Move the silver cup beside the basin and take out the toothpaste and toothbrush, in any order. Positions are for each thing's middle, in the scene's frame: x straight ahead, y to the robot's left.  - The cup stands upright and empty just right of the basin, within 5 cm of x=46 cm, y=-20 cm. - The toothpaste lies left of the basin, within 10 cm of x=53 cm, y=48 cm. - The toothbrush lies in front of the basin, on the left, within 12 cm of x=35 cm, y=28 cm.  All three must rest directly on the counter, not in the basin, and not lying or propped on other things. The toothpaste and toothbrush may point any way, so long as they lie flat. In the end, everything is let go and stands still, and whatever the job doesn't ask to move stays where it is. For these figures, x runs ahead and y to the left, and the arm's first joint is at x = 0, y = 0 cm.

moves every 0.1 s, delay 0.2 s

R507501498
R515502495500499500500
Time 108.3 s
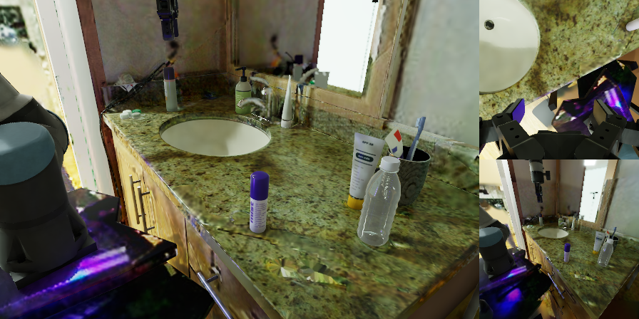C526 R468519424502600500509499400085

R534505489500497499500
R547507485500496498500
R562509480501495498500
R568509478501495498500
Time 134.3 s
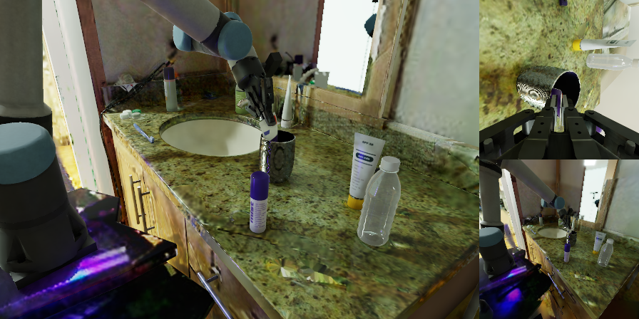C526 R522564422534568435530426439005

R500459502
R499451502
R498447503
R498449503
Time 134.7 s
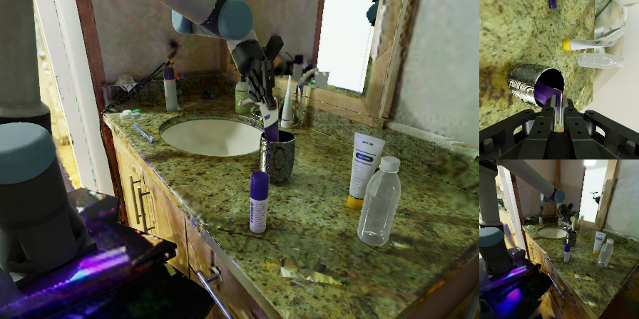C526 R522552422534568435530426440005

R498453503
R499466502
R499475502
R499488502
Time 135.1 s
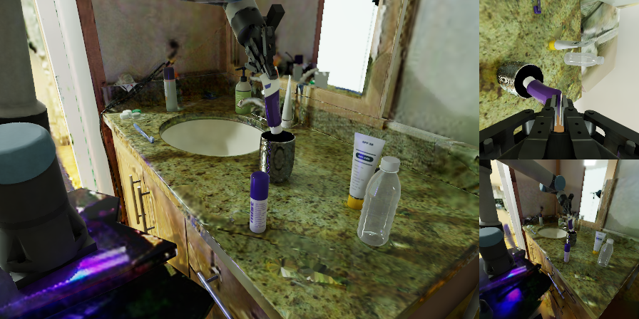C526 R522537422534568435530426440005

R499493502
R499498501
R500498501
hold
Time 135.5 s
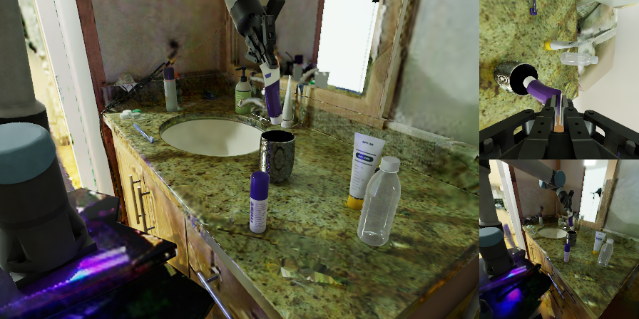C526 R522532423534568435530426440005

hold
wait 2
R495500507502500502495
R489501513505499504495
R477502528511499508495
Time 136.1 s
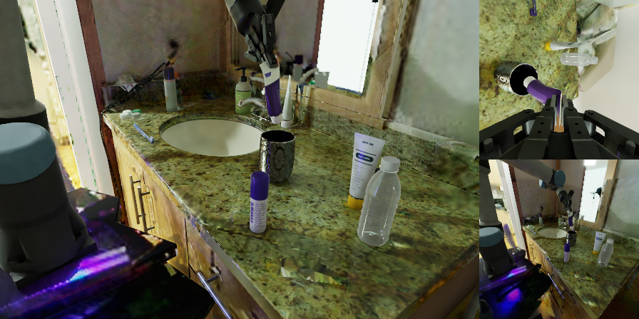C526 R521531423534568435530427439005

R468503538515499512495
R458503551519499516495
R453503556521498517495
R451507558522498517495
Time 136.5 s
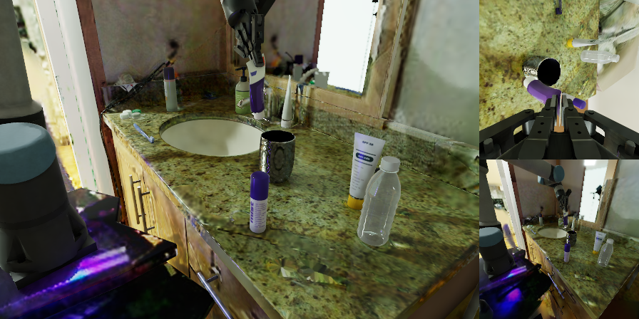C526 R513532434526580446539440430005

R452510557522498517495
R454519556521499517495
R454524556521499517495
R455530554520499517495
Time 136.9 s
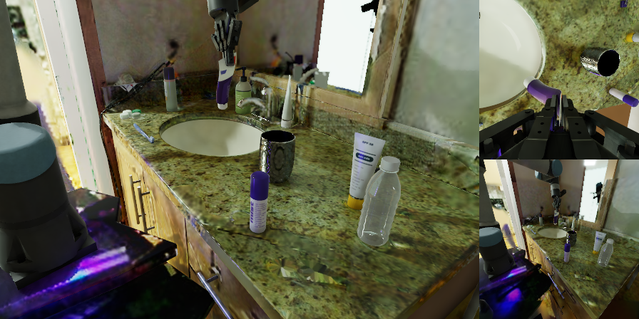C526 R495535455508595471550471418005

R455531553520498517495
R455533553520498517495
R454534554520498517495
R455534553520498517495
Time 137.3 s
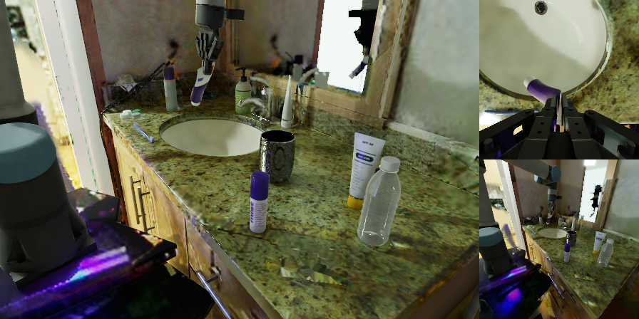C526 R479545475488599497554504416005

R456533552519498516495
R455533552520499516495
R454534553520499517495
R454534552520498517495
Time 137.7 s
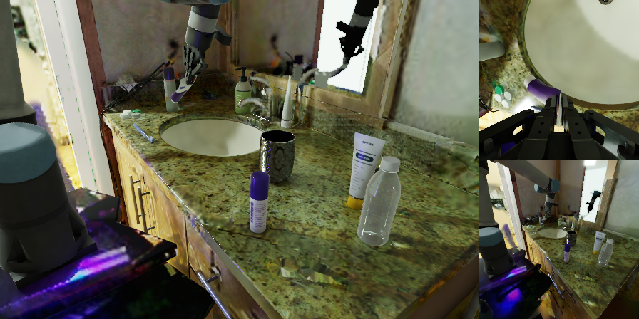C526 R463556494468592522552537423005

R455533552519498517495
R458534548517498515495
R460535545516499514495
R469535534511499510495
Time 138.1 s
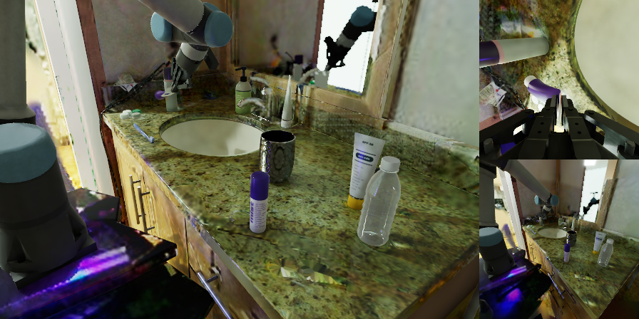C526 R446567514450575543543565437005

R475535525507500507495
R485533514502500503495
R489531509
R495523503
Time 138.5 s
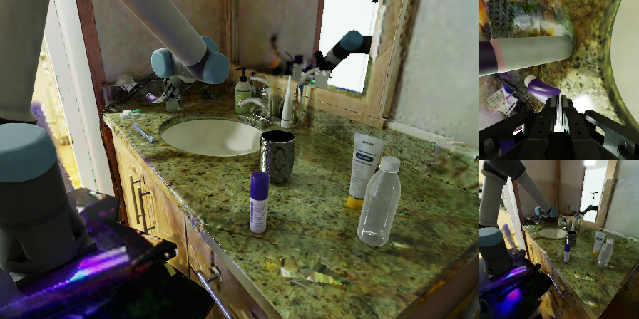C526 R436578526442562552536577447005

R497518501
R499512499499500501523
R499510499499500501523
R499506498499500500523
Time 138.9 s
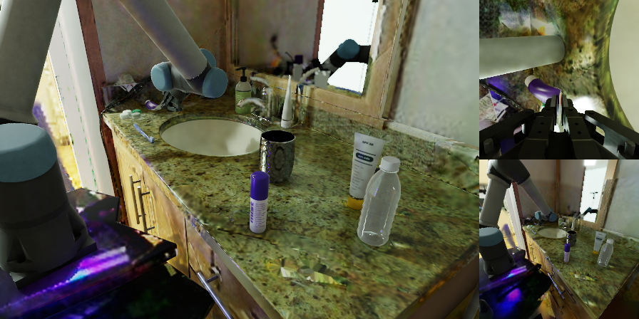C526 R434585528441562552535578448005

R500504499499500500512
R500503499
R500503499
R500503499
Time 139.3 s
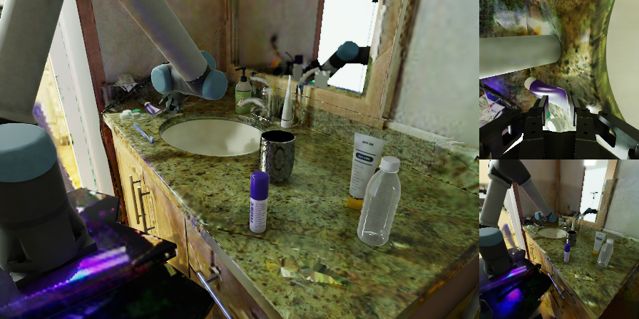C526 R434587528441562552535577447028

R500502499
hold
hold
R502499498
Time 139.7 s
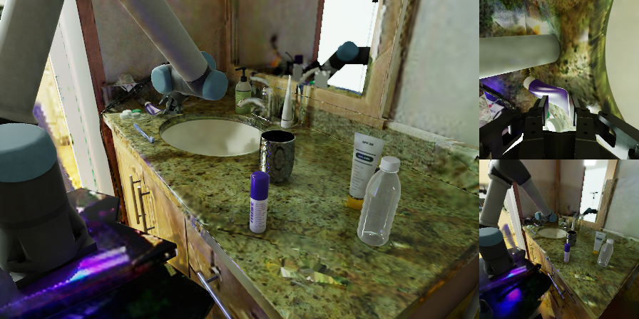C526 R434587528441562552535577447028

R504497497
R508492493
R511488490
R515480486
R517476485
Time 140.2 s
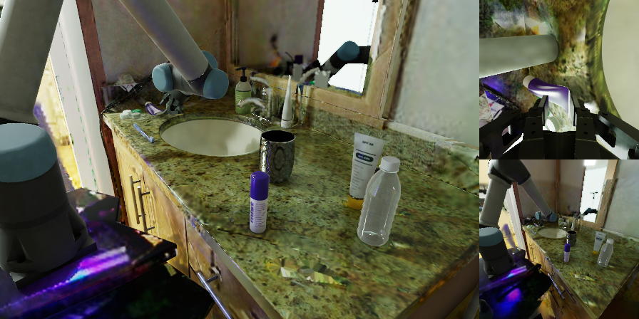C526 R435586527441562551535577447028

R517467482500500499500
R516462480499500497500
R514453475494499491540
R512448472489499485540
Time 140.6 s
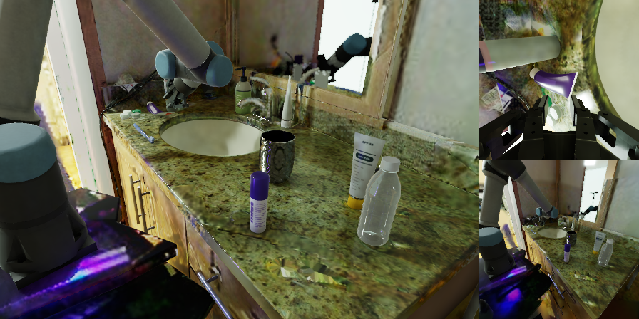C526 R441577521441563551535577446028

R508445471484498479540
R504447472482498476540
R502460480485498480531
R501471486490498486520
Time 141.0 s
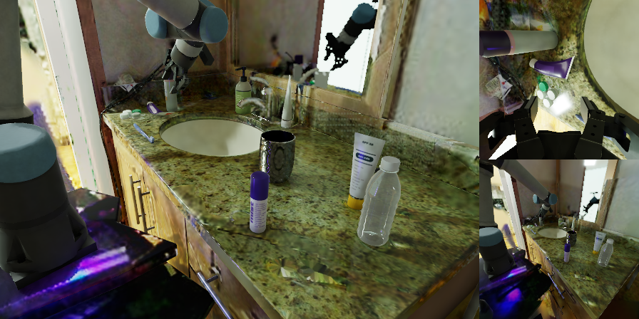C526 R445560510454580539549560437059

R500486494496499494508
R499492498
R500497501
R500498501
